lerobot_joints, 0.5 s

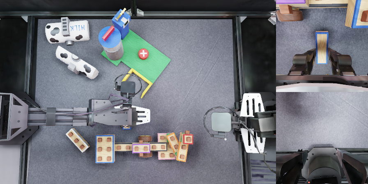R joints 6 -40 39 -2 87 6, -9 -308 194, 1 0 -100, 100 0 1, 53. L joints 0 25 0 1 66 -90, 5 33 43, 1 2 -100, 0 100 2, 31. Camera 2 -9 844, 12 0 -99, 0 -100 0
{"right_j1.pos": 6.0, "right_j2.pos": -39.7, "right_j3.pos": 39.4, "right_j4.pos": -1.6, "right_j5.pos": 87.1, "right_j6.pos": 6.0, "right_grip.pos": 98, "left_j1.pos": -0.4, "left_j2.pos": 24.8, "left_j3.pos": 0.2, "left_j4.pos": 1.0, "left_j5.pos": 66.3, "left_j6.pos": -89.5, "left_grip.pos": 57}

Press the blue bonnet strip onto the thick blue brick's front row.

{"right_j1.pos": 6.0, "right_j2.pos": -39.7, "right_j3.pos": 39.4, "right_j4.pos": -1.6, "right_j5.pos": 87.1, "right_j6.pos": 6.0, "right_grip.pos": 99, "left_j1.pos": -5.8, "left_j2.pos": 12.9, "left_j3.pos": -3.8, "left_j4.pos": 1.0, "left_j5.pos": 81.1, "left_j6.pos": -95.1, "left_grip.pos": 0}
